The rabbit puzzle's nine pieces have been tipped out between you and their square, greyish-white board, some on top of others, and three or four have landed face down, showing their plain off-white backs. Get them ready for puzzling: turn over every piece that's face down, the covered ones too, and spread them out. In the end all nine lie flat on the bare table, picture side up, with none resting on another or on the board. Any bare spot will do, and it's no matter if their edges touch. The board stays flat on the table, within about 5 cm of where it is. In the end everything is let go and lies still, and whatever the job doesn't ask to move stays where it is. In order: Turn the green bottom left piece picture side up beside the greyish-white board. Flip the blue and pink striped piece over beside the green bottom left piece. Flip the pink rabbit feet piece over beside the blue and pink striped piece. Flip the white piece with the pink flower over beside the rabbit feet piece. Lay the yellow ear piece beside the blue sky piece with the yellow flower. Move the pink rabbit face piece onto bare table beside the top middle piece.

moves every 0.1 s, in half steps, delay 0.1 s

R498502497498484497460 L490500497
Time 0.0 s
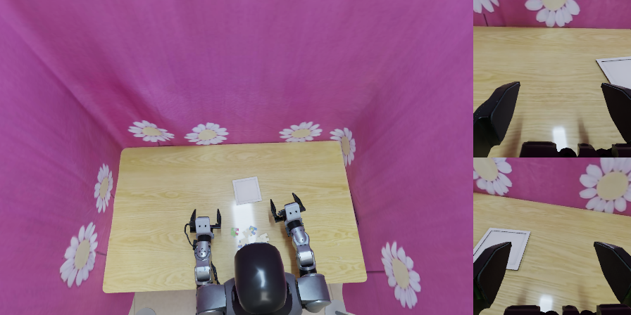C567 R540755318474527593596499527082e560749231 L467762307500532595600499501082e472753219

R495502494497470495460 L482498496
R491504487495460494467 L463496490
R482506481495458494486 L445496485
R476508473495456494495 L427494481
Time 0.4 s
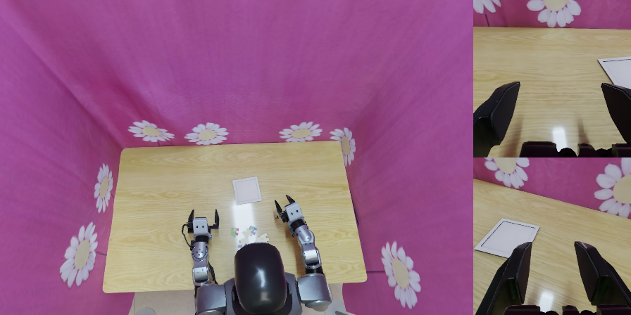C567 R538756316459530586590496544040e565748232 L464761306501532595600498500082e471752218

R472510468495456494500 L416492479
R468512462495458494500 L410492478
R462516458495458494500 L409490476
R457518450495456494500 L415490477
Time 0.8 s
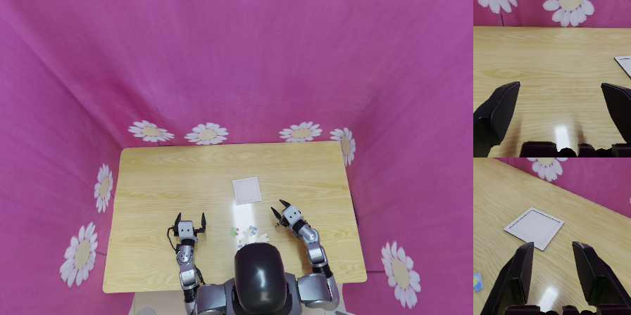C567 R533758310439535571575494566037e571745233 L451760303501532595600498499082e465750216

R455520448495456494500 L420490478
R454522447494456492500 L440494484
R453524445494456492500 L456494490
R452524446496456491500 L475496493
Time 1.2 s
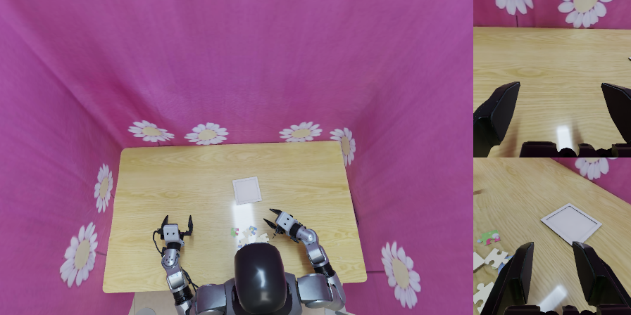C567 R524761301423539551553495584037e575743234 L441759300501532595600498499082e461748216

R454524447496458491500 L484496494
R455526448497458490500 L488496497
R455528448495458489500 L489498498
R458528452496456488500 L490498497
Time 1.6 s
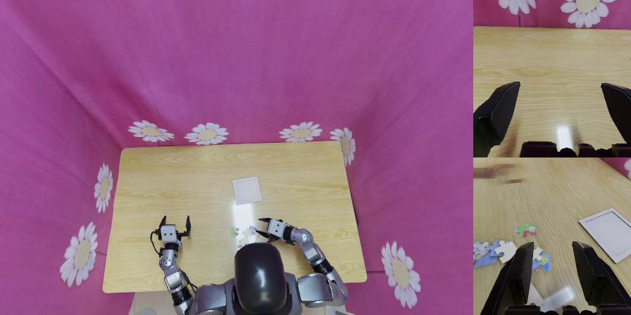C567 R515765291415544528529495596037e576742237 L439759300501532595600497500082e460748216

R463528455495458489500 L490496497
R479522471497472492500 L493496497
R484522474497476492500 L496498498
R486520478497474492500
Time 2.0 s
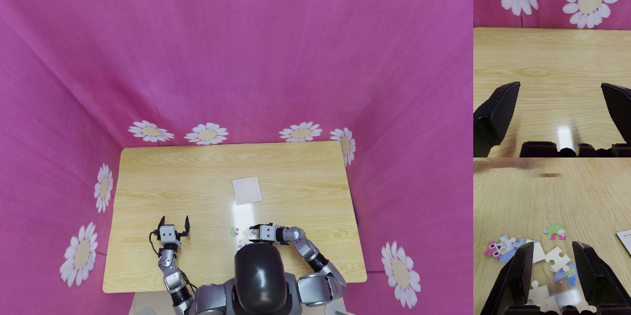C567 R508768284412548507506497600037e576743243 L438759300500532595600498500082e460748216

R484518482497474492500
R490518485497476492500
R492516489498478494500
R493514493499480496500
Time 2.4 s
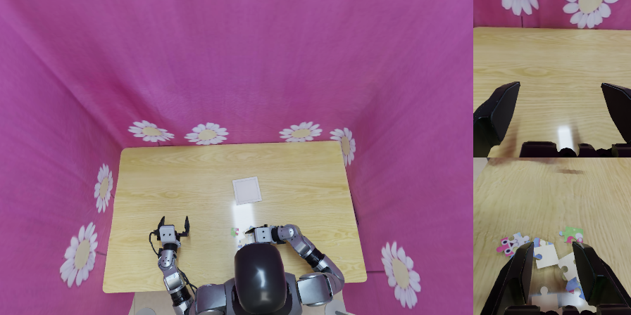C567 R505771280414551492490499599037e575743247 L438759300500532595600498500082e460748216

R494512495499482496500
R496508498499488496500
R497510500498480494500
R498512501498472494500
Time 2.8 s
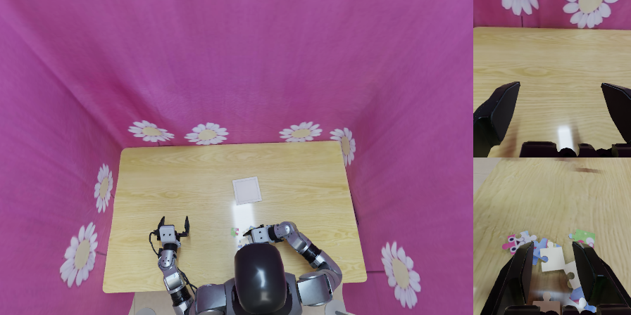C567 R504773278417553481478500598037e573743251 L438759300500532595600498500082e460748216

R500510503498476494500
R502508503498488497500
R503502505
R501498509
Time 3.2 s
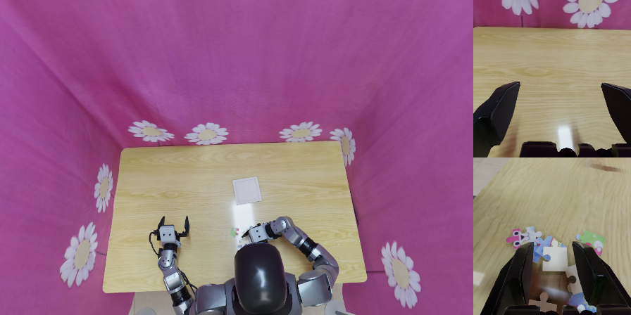C567 R503775277422555470466502594037e571742256 L438759300500532595600498500082e460748216

R503496510
R501498512
R501498509
R500498507
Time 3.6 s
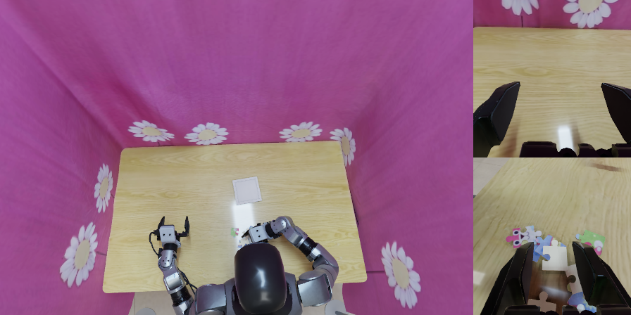C567 R503775277422555470466502594037e571742256 L438759300500532595600498500082e460748216

R501498504
hold
hold
hold
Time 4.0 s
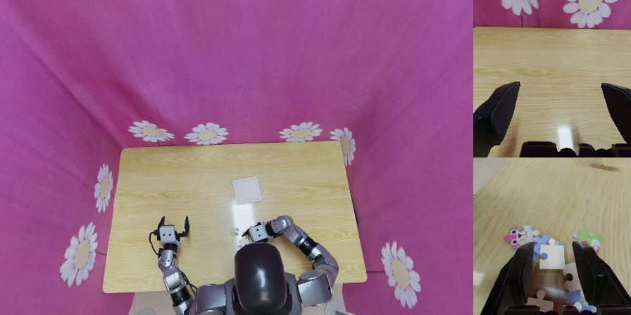C567 R504775278422555471466502594037e571742256 L438759300500532595600498500082e460748216

hold
R510514503
R515526504
R519532506
R514526502
R510522500
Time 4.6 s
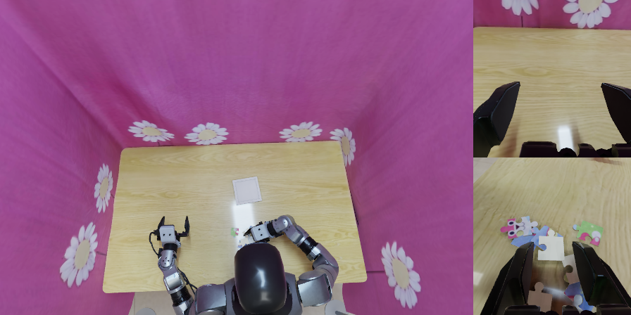C567 R505778279421555471466501594037e571742256 L438759300500532595600498500082e460748216

R507520500
R506520498
R505518497
R502518496
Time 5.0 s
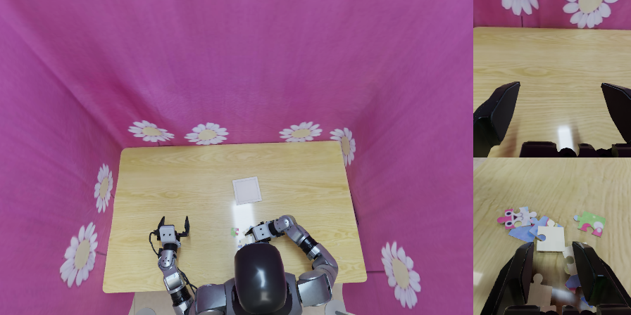C567 R507781280421554471467502594037e571742256 L438759300500532595600498500082e460748216

R501520494
R501520494
R499512496
R502510496
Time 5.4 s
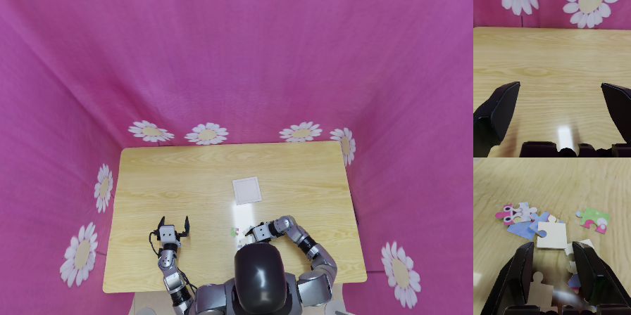C567 R507782280421553471466501594037e570743256 L438759300500532595600498500082e460748216

R502510496
R502510496
R502510496
R504510495
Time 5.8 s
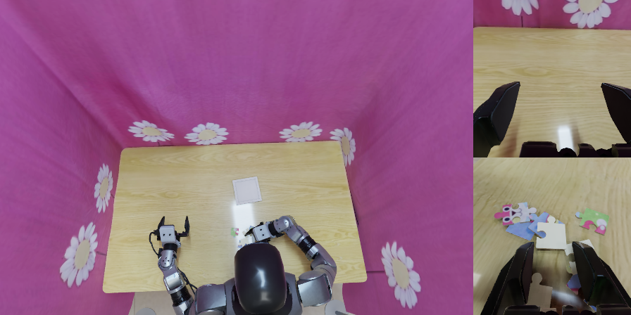C567 R507782280421553471466500594037e570743256 L438759300500532595600498500082e460748216

R505510497
R505508497
R505508497498502497480
R504508495498502497480
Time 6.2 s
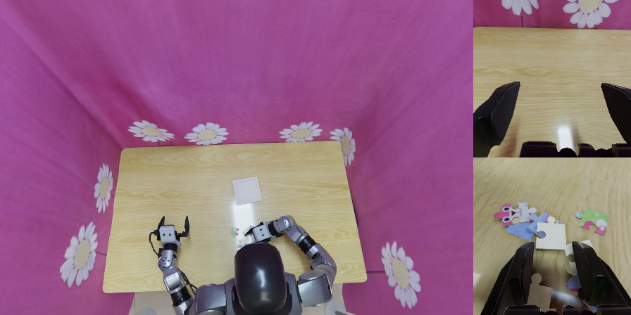C567 R506782280420553472466500594033e570743256 L438759300500532595600498500082e460748216

R505508494498500497487
R505508494498500497489
R505508494498500497489
R505508494498500497489
R505496494
R505486494
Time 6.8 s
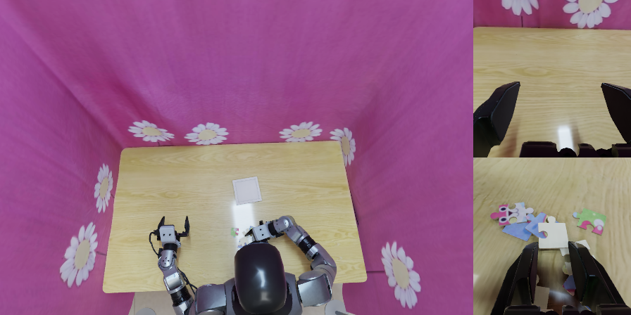C567 R506783280420553472467499594028e570743256 L438759300500532595600498500082e460748216

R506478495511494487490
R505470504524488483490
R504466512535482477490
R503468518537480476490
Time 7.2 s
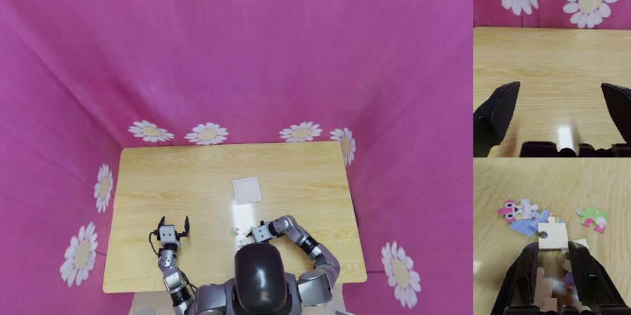C567 R508780280427563473463497593028e572741257 L438759300500532595600498500082e460748216

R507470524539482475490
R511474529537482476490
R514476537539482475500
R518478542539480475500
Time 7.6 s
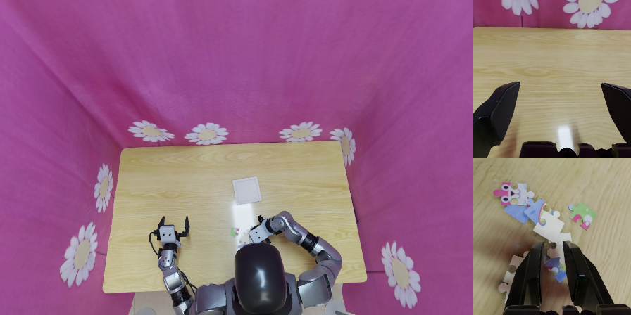C567 R510776284441579481451484586018e573738262 L438759300500532595600498500082e460748216

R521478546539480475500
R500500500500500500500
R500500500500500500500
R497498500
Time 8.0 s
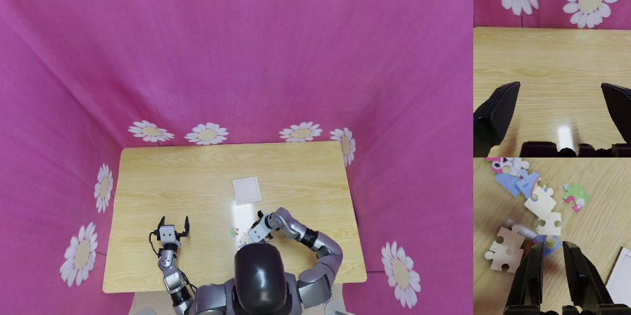C567 R513775288452587488444480580018e573735266 L438759300500532595600498500082e460748216

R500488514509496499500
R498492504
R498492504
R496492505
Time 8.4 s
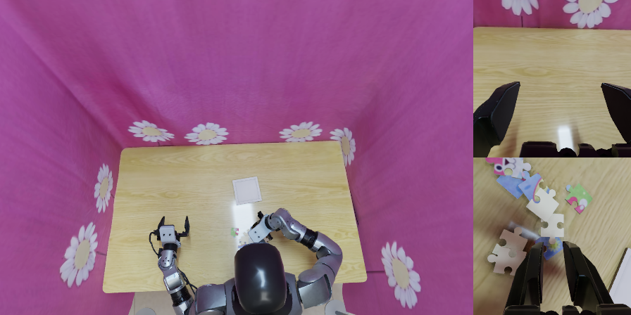C567 R513775288452587488444480580018e573735266 L438759300500532595600498500082e460748216

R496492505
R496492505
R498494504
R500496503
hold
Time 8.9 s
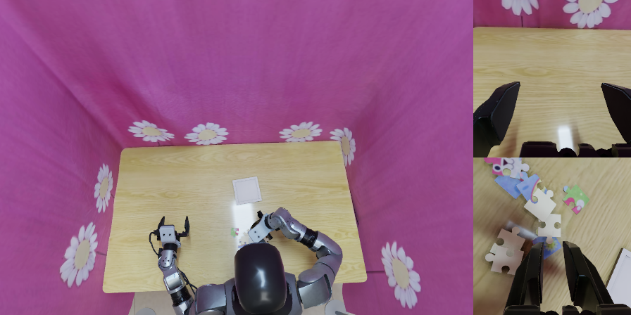C567 R513774289451587489443478579018e573735266 L438759300500532595600498500082e460748216

hold
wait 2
R498500497491512509519
R497500495484522516519
R491500491480530520512
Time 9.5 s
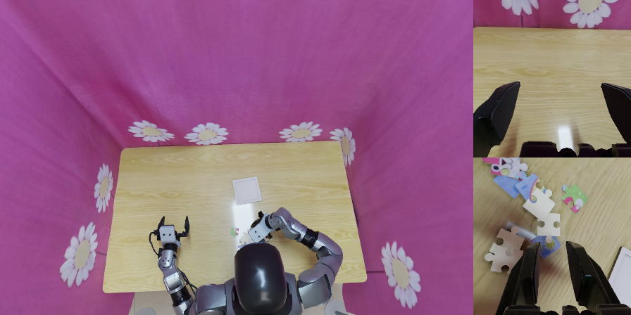C567 R513774289449586489446478581029e573735265 L438759300500532595600498500082e460748216

R485498486479530522500
R482500481478530524500
R482502478478530524500
R479502478479530522500
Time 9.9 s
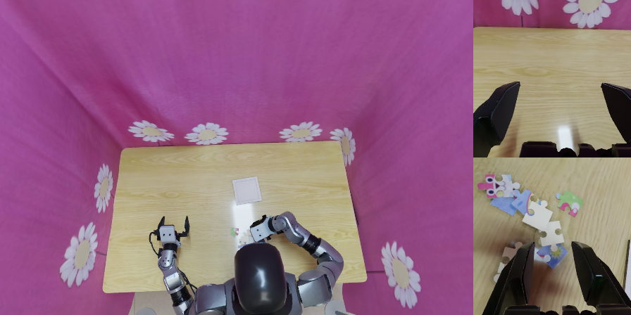C567 R511775287438578490464483592035e574739259 L438759300500532595600498500082e460748216

R480502480481528521500
R484500484484520516500
R487502485486518515500
R486504483486518515500
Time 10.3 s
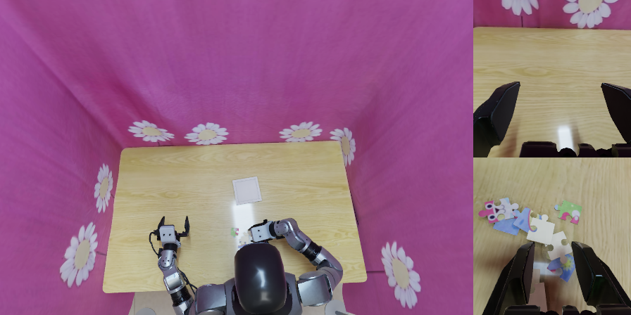C567 R509776284429570493480490598035e574742253 L438759300500532595600498500082e460748216

R487506482484518516500
R487506485482522520500
R488508487479526522500
R492506489484518516500
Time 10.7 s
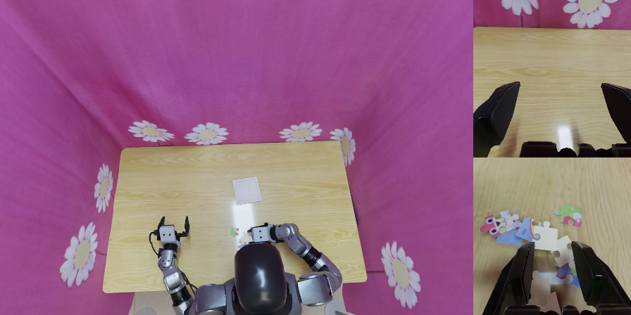C567 R508777282422563497494496600035e573743248 L438759300500532595600498500082e460748216

R494500492491508509500
R495500494
R496500491
R495502489
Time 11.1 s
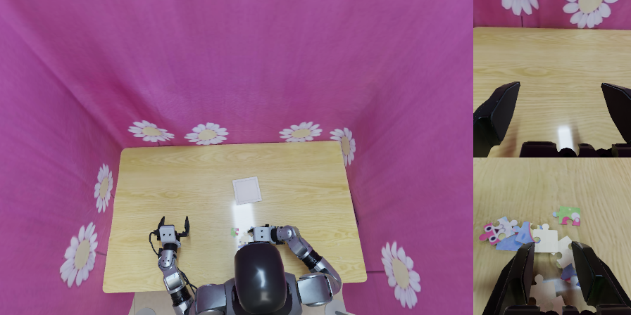C567 R508777283419559500500500600035e573744245 L438759300500532595600498500082e460748216

R495502489
R496502491
R495500494
R497500495
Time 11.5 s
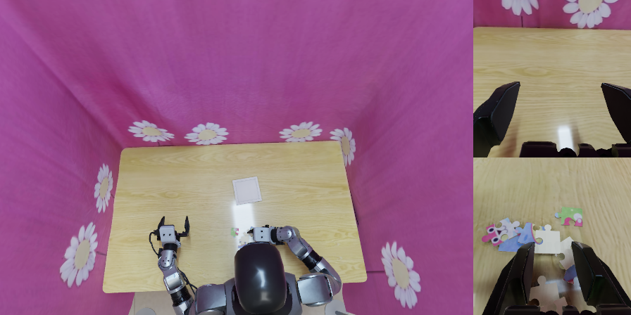C567 R507778282419558499500501600035e573744245 L438759300500532595600498500082e460748216

hold
hold
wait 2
R502508499
R503516498
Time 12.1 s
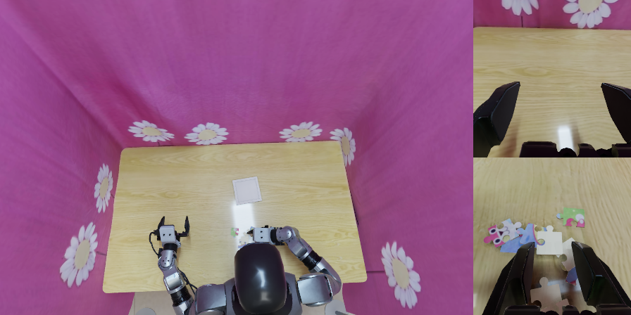C567 R507778281419558499500502600035e573744245 L438759300500532595600498500082e460748216

R505520497499498498500
R505520497
R503520498
R502514499
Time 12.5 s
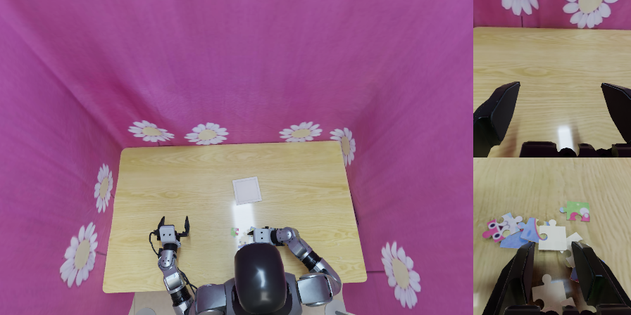C567 R507781280419558498499503600035e572745245 L438759300500532595600498500082e460748216

R502514499
R503516500
R503512500
R503510500
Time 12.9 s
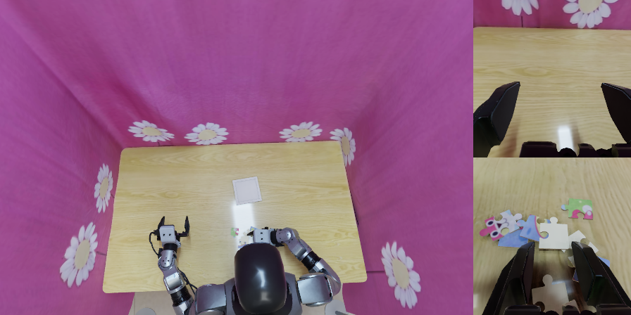C567 R507782280418557498499503600035e572745244 L438759300500532595600498500082e460748216

R504508499
R504508499
R506508501
R506508501
R506508501
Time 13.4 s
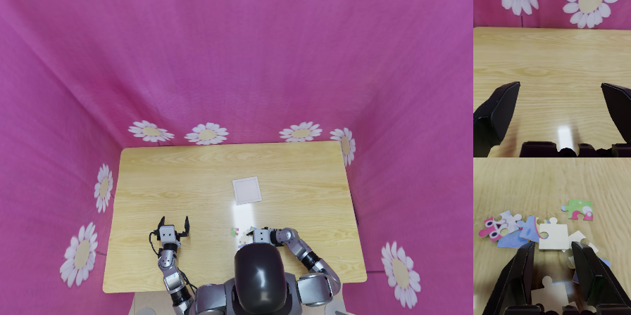C567 R507782280418557498499502600036e572745244 L438759300500532595600498500082e460748216

R504508499
R504506499498502497481
R504506499498502497481
R505506497498500497488
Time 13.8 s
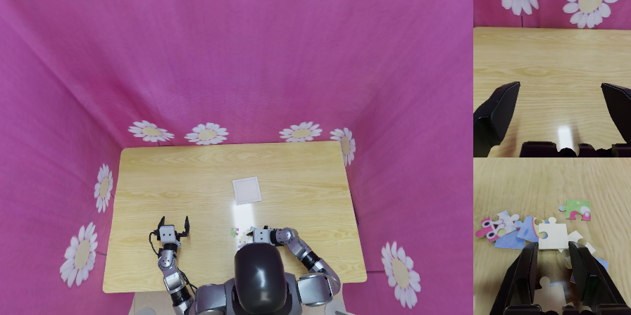C567 R507782281418557499499501600029e572745244 L438759300500532595600498500082e460748216

R505506497498500497489
R505506497498500497489
R505506497498500497489
R505494497
R505482497
R506476501508492487490
R503470505522486479490
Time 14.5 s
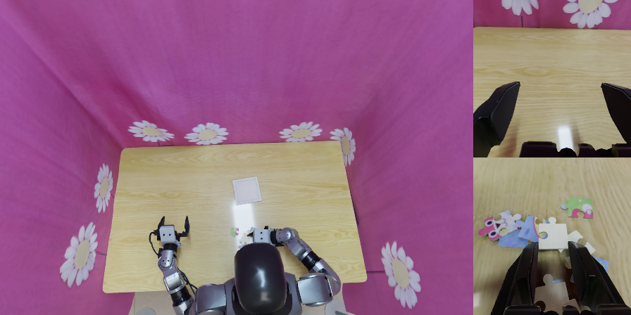C567 R508782280420560498500504600028e572744245 L438759300500532595600498500082e460748216

R501468512530480473490
R504468512532478472490
R507472520533478471490
R511474522532478469490
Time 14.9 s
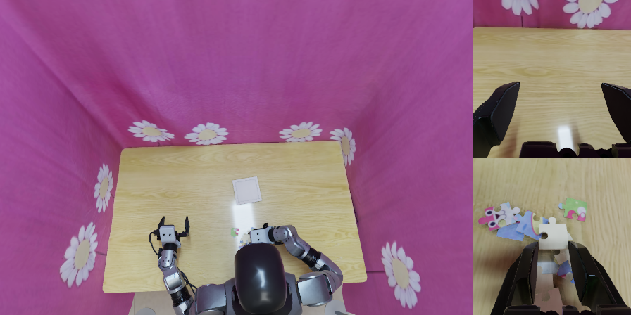C567 R509778282431572499488490599028e574742251 L438759300500532595600498500082e460748216

R514476527531478471490
R517478530531478471490
R519480533531478471490
R520482538532478469490
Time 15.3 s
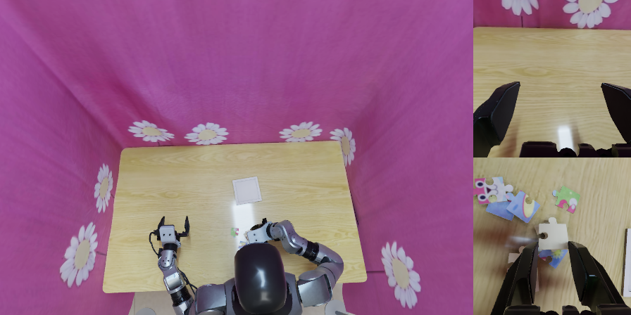C567 R512774286446584504472477593028e574739259 L438759300500532595600498500082e460748216

R522484541532478469490
R523484542532478472490
R525486546532478472490
R528486549532478469490
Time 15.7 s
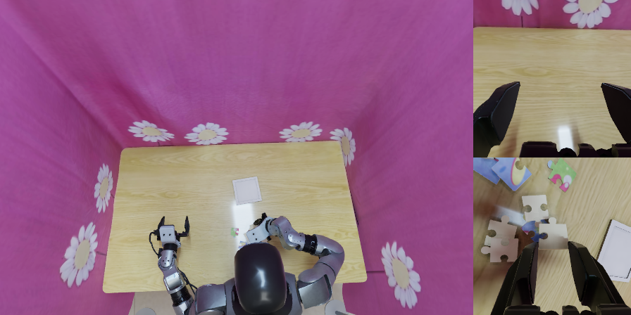C567 R516772293461591513455469584028e574733267 L438759300500532595600498500082e460748216

R527488552534478468490
R528488553532478469490
R528490553532478469490
R528490556532478469490
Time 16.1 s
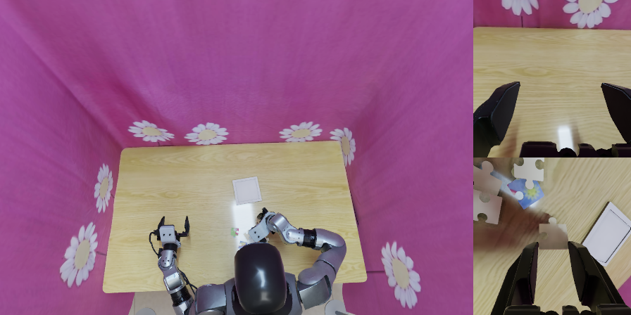C567 R521771300476594525439466571028e574728271 L438759300500532595600498500082e460748216

R527492555535478470490e499466523
R528492556535478470490e499466523
R526494553534478468490
R525496551532478469490
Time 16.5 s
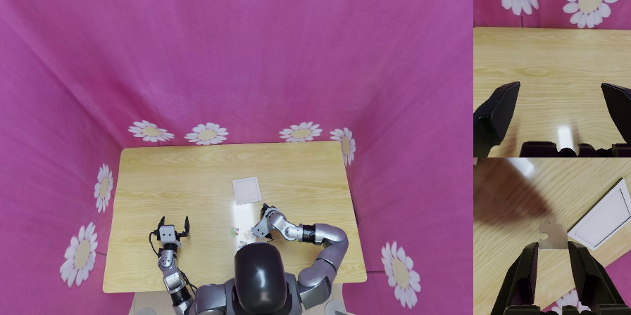C567 R527771308489591539424467556028e574723275 L438759300500532595600498500082e460748216

R523494552534476468490
R522494551535476470490
R519494550535476470490
R517494547535476470490
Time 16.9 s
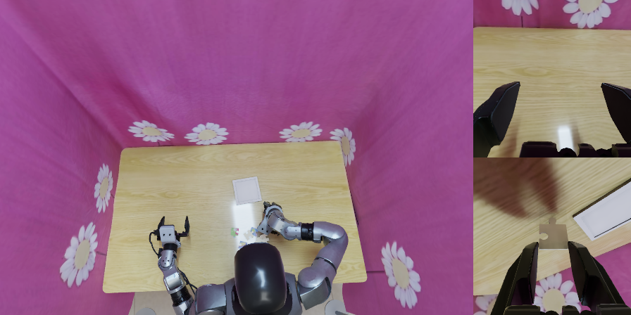C567 R531773315500585553412475541028e573722276 L438759300500532595600498500082e460748216

R508492536525484480490
R505492531525484480490
R504492529525484480490
R503492528524484483490
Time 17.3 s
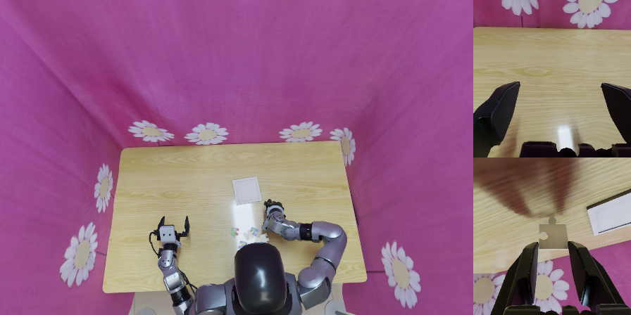C567 R534774319506577564406483529028e573722277 L438759300500532595600498500082e460748216

R501492526524486483490
R500494524525484480490
R502496523525484480490
R504500519525484477490
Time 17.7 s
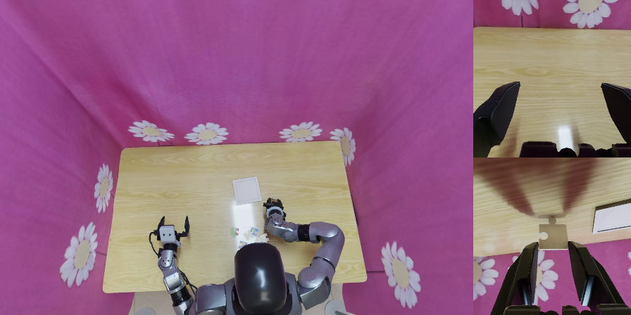C567 R535775322508568573402491519028e571723277 L438759300500532595600498500082e460748216

R503504515527484476490
R501504512522486479490
R503502508512492486490
R503502505504496492490
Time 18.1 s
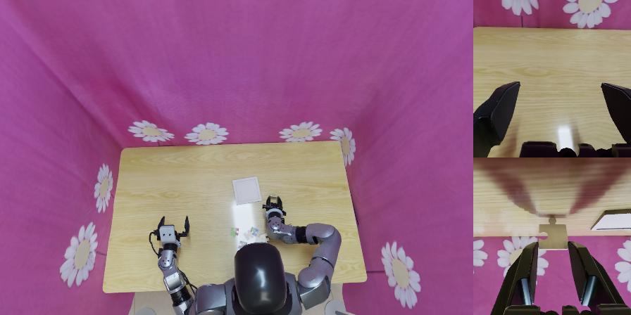C567 R535775324508556582400500510028e569726277 L438759300500532595600498500082e460748216

R502500503
R502500503
hold
hold
